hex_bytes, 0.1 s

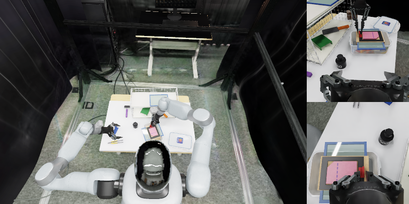R 2 1317 664, -32 94 -12, -33 1 94, 15. L -234 1264 581, 73 64 22, 29 0 -96, 101. Camera 1406, 1 82 57, 100 -1 0

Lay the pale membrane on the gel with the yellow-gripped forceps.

7F4802746800800800DB473B8107C67DE82282C2CB
